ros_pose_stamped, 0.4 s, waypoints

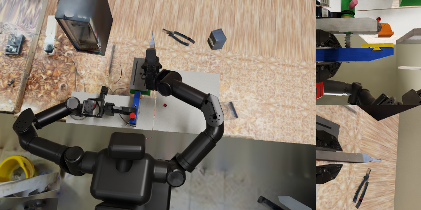R 601 -37 203, 76 10 -64, 13 -99 0, 28. L 297 20 147, 3 -100 -1, 1 -1 100, 26. Camera -20 -146 1445, 28 3 -96, 13 -99 0
right_pose: {position: {x: 0.6007, y: -0.0372, z: 0.2031}, orientation: {x: -0.904, y: -0.062, z: -0.422, w: 0.027}}
right_gripper: {position: 0.0281}
left_pose: {position: {x: 0.2974, y: 0.0199, z: 0.1474}, orientation: {x: 0.709, y: 0.013, z: 0.005, w: 0.705}}
left_gripper: {position: 0.0260}

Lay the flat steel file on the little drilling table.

right_pose: {position: {x: 0.6002, y: 0.0069, z: 0.1890}, orientation: {x: -0.906, y: -0.022, z: -0.422, w: 0.011}}
right_gripper: {position: 0.0000}
left_pose: {position: {x: 0.2974, y: 0.0201, z: 0.1471}, orientation: {x: 0.709, y: 0.013, z: 0.006, w: 0.705}}
left_gripper: {position: 0.0000}
